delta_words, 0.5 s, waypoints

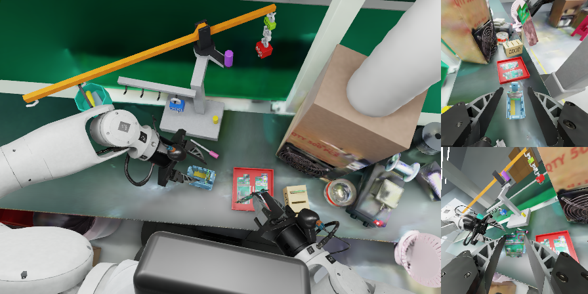R 93 697 84, -49 39 78, 74 66 13, 38. L -52 765 157, 69 69 -21, -30 1 -95, 52. Camera 907, 0 96 28, 100 0 0

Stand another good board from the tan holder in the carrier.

R left 57 down 8 away 23 tipnear 24 ccw 11 tipleft 37 close 38 L left 3 up 28 near 36 tipaway 26 cw 5 tipright 23 open 1
